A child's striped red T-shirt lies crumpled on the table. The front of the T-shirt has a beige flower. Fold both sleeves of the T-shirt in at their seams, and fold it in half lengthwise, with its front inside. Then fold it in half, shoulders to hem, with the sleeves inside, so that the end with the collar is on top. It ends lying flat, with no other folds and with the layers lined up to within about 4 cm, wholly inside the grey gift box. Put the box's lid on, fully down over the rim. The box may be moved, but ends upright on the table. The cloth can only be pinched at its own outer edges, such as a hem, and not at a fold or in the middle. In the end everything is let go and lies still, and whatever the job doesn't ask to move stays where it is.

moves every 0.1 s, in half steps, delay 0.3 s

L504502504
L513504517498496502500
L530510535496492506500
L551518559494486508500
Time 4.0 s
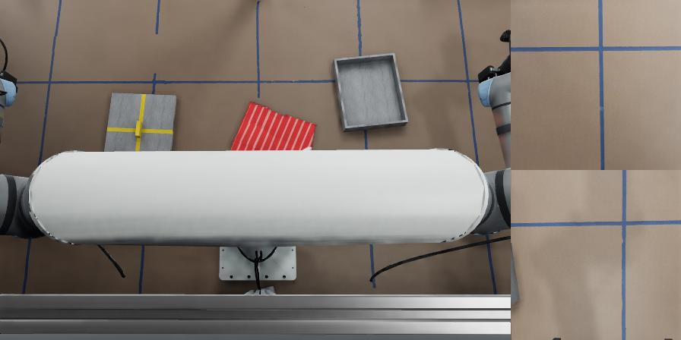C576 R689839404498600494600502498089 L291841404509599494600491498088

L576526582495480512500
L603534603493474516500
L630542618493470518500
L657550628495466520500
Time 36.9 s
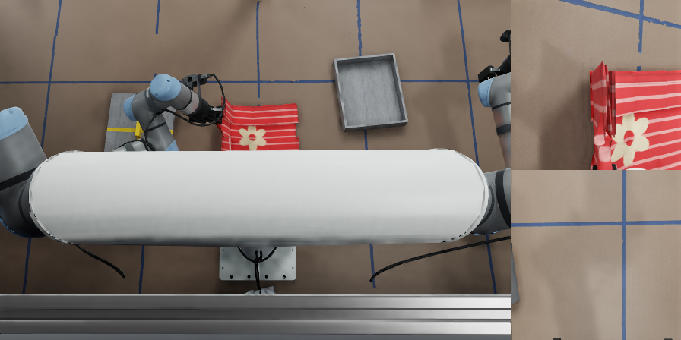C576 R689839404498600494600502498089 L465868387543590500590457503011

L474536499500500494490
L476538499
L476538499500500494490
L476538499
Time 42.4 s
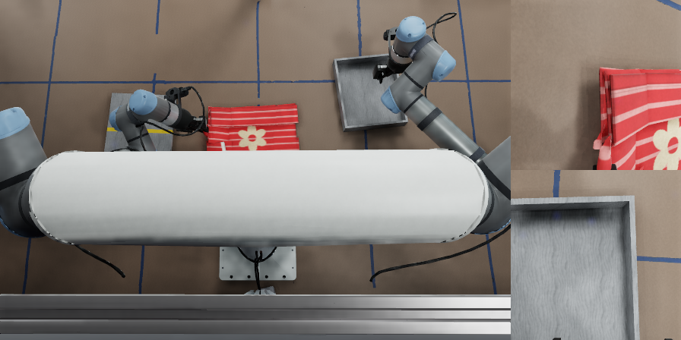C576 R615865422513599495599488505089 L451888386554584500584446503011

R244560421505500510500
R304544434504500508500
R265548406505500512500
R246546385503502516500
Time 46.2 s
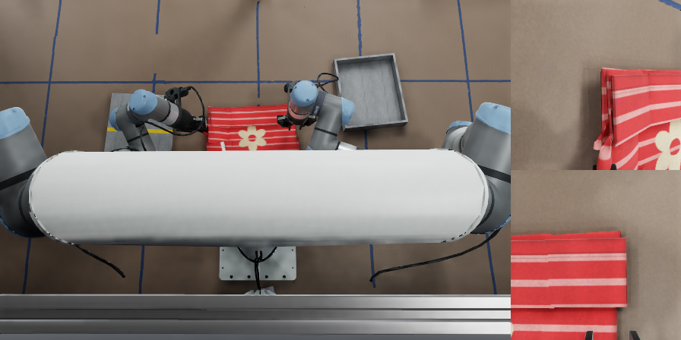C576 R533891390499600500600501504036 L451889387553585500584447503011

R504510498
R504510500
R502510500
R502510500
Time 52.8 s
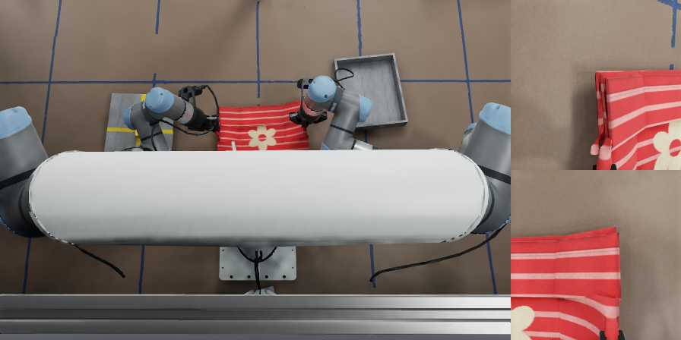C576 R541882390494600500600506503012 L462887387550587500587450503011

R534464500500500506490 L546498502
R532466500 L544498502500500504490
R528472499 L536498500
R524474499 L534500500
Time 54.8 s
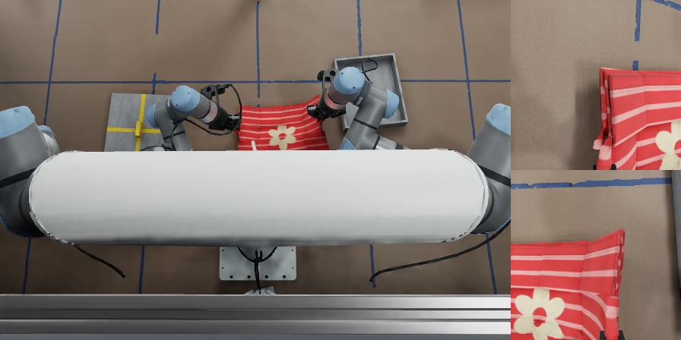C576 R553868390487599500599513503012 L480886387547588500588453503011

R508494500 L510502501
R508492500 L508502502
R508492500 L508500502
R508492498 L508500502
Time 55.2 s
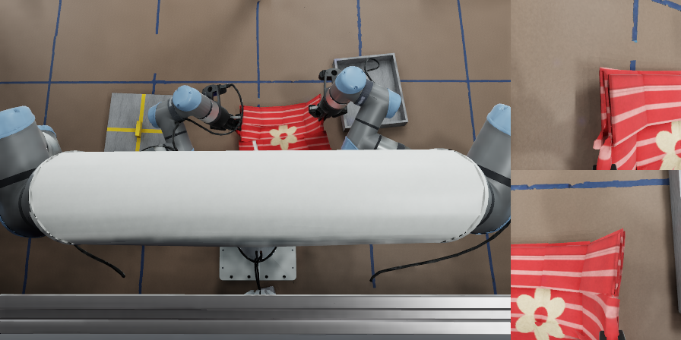C576 R554867390487599500599513503012 L481886387547588500588453503011

R508494498 L508500502
R508494498 L510500501
R508494500 L508500502
R506496500 L506502502
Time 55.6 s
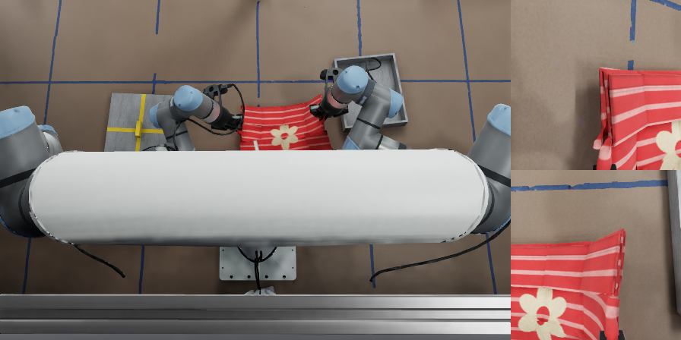C576 R555866390486599500599514504012 L482886387547588500588453503011

R506498500 L504502502
R504498500
R504498498
hold
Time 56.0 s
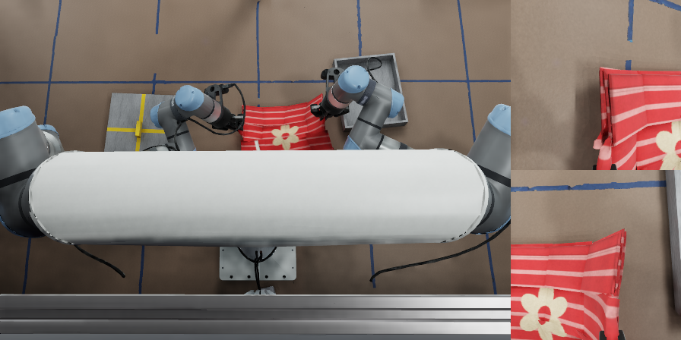C576 R555866390486599500599514504012 L483886387547588500588453503011

hold
hold
hold
hold
hold
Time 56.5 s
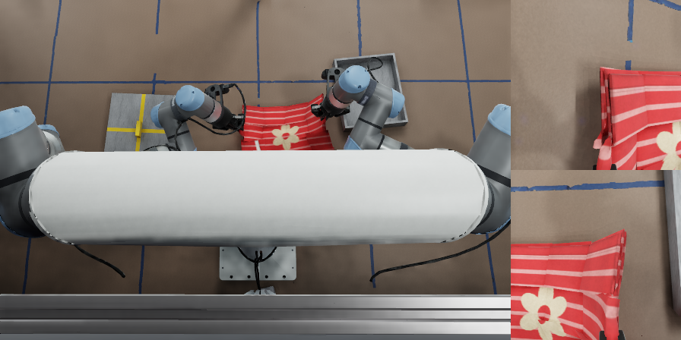C576 R556865389486599500599514503012 L483886387547588500588453503011

hold
R494512500 L490500499
R488522501 L480502499
R484526501 L478502499
R476532499 L468500500
R472534499 L464500502
R468536500 L458500502
R466536500 L454500502
R464538500 L452500500
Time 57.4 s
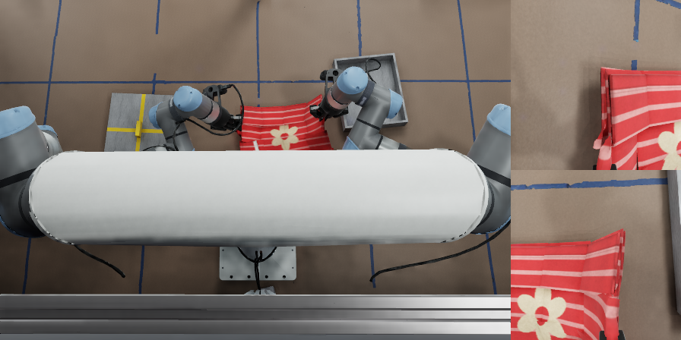C576 R554868390486599500599514503012 L481887387547588500588453503011

R464538500 L452500500
R468532500 L458500500
R466530498498500498490 L458500502
R466530498 L456498502
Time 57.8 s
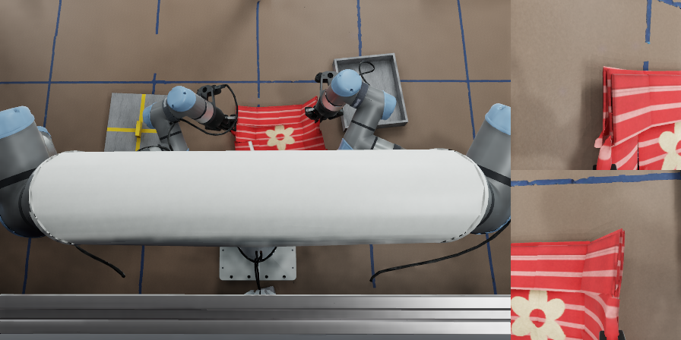C576 R551872390486599500599514503012 L476887387547588500588453503011

R462530498 L454498502
R462530498500500496490 L450498501500500498490
R460530498 L450498501
R460530498500500494490 L448500501
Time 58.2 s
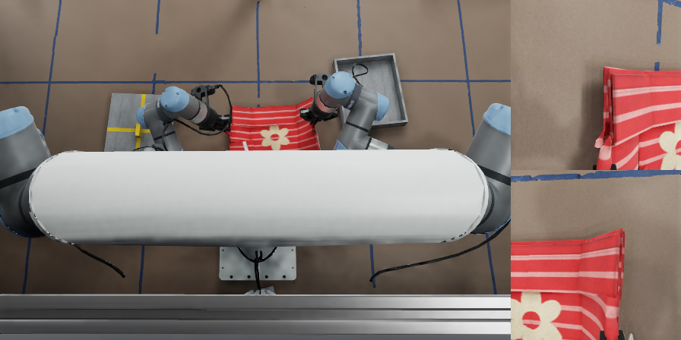C576 R546876390487599500599513503012 L470887387547588500588453503011

R460530498 L448500501
R464528498 L454500502
R466530498500500494490 L456500502500500498490
R468530500500500494490 L458500502
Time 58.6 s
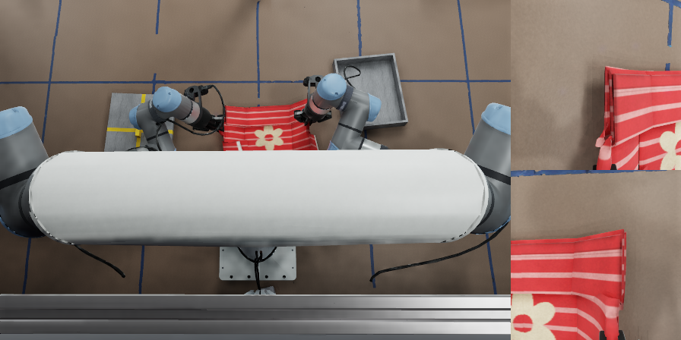C576 R542880390489599500599511503012 L464888387548588500588452503011

R470530500500500494490 L462500502500500496490
R472530499500500494490 L464500500
R474528497500500494490 L466500502
R476526497500498494490 L468500502
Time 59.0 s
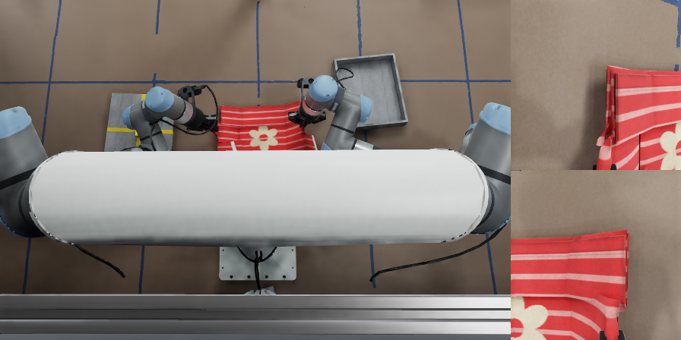C576 R539883390490600500599510503012 L460888387548588500588452503011

R478524497 L470500502
R480522499500500494490 L474500501
R482520499 L476500501
R484518499 L478500501500500498490
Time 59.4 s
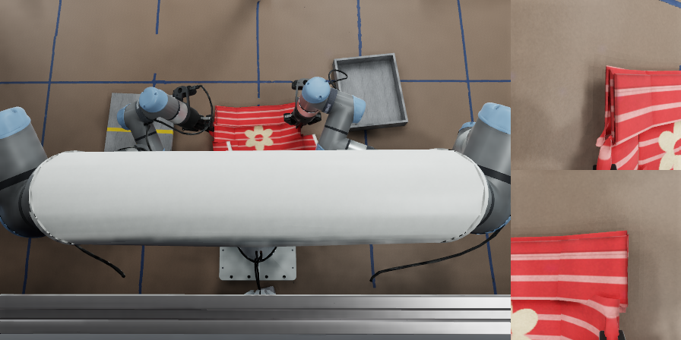C576 R536886390493600499600507503012 L456888387549587500587451503011

R486516499 L480500501
R486514499500500496490 L482500501
R488512497 L484500501
R490512497 L486500501
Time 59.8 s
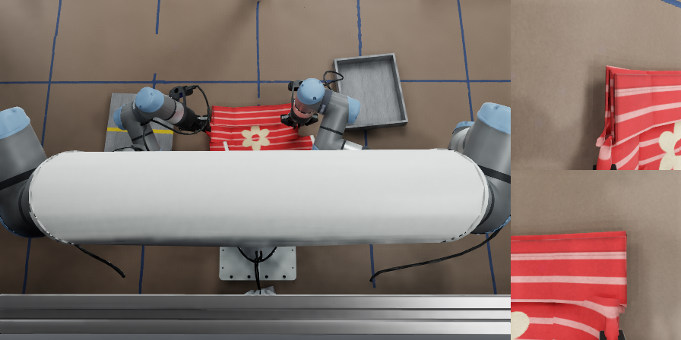C576 R534888390495600499600505503012 L453888387549587500587451503011

R490512497 L488500503
R492512498 L490500503
R492510498500498498490 L490500503
R492510498 L490500503
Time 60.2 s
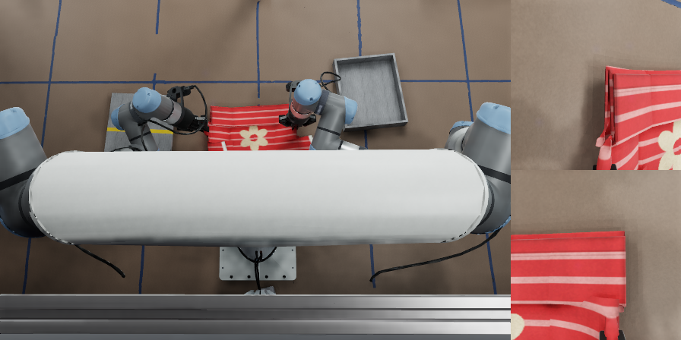C576 R533889390496600499600504503012 L452888387550587499587450503011

R492510498502498498490 L490500501
R492510498 L490500501
R494510498 L492500500500500498490
R494508498500500498490 L492500500
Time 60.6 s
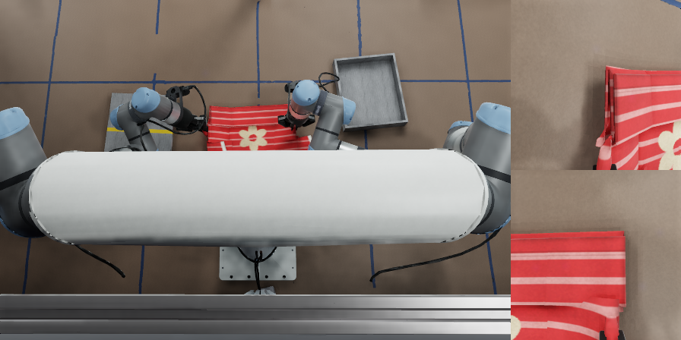C576 R532891390497600499600503503012 L451888387550587499587450503011

R494508498 L492500502
R492508498 L492500502
R494508498500500496490 L492500502
R492510496 L492500500
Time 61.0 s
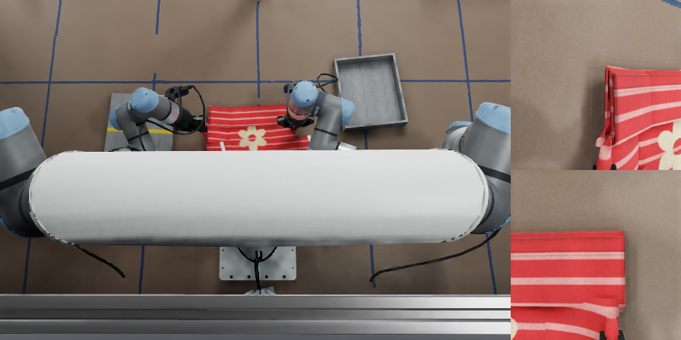C576 R532891390497600500600503504012 L450888387551586499586450503011

R494508496 L494502500
R494506496 L494502500
R496504498 L496500500
R496504498
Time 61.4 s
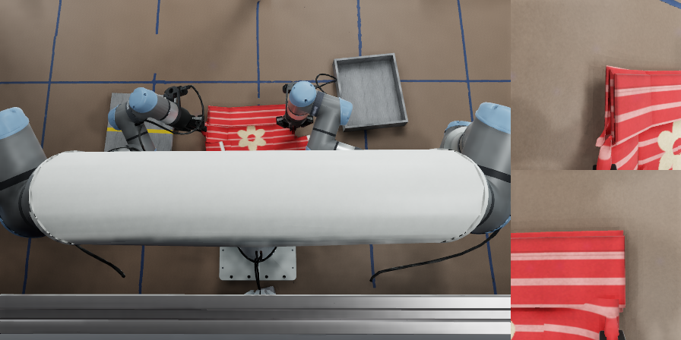C576 R531892390499600500600501503012 L449888387551586499586449503011

hold
hold
hold
hold
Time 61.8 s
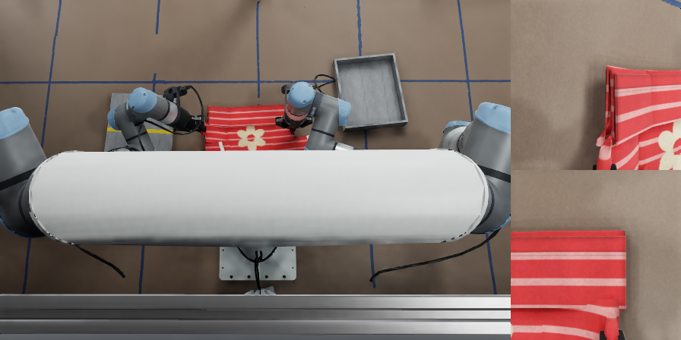C576 R531893390499600500600501504012 L449888387551586499586449503011

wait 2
R500498500500500500526 L500500500500500500525
R500498500500500500526 L500500500500500500525
R500498500500500500526 L500500500500500500525
R500498500500500500526 L500500500500500500525
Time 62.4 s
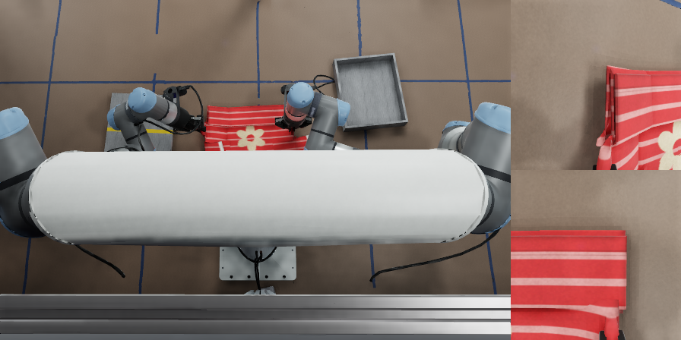C576 R530893389499600500600501504012 L449888387551586499586449504011

R500498500500500500519 L500500500500500500517
hold
hold
hold
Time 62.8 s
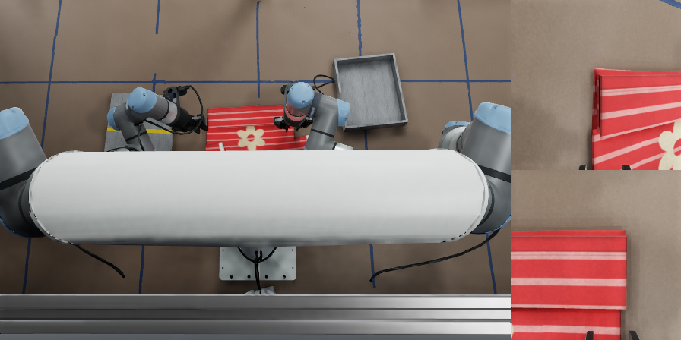C576 R530893389499600500600501504036 L449888387551586499586449504036

hold
hold
hold
hold
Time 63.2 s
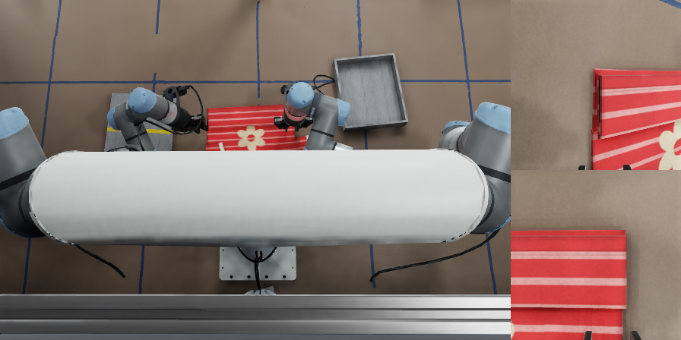C576 R530893389499600500600501504038 L449888387551586499586449504036

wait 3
R513472489 L488454501
R525444477 L476408501
R538418466 L464366500
R546402458 L458338500
